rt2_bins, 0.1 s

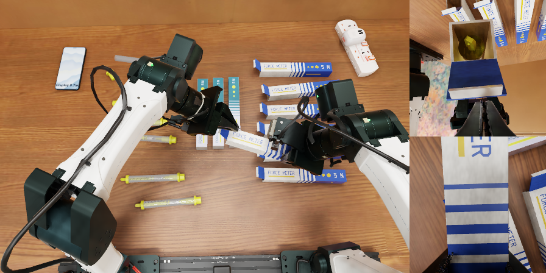R 250 -165 150, 12 33 -94, 95 -32 0, 32. L 297 -35 212, -20 -76 -63, 95 -31 8, 3. Camera 68 26 801, 34 0 -94, -3 -100 -1

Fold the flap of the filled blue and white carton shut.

0 128 128 128 128 128 128 177 129 131 126 128 124 125 251
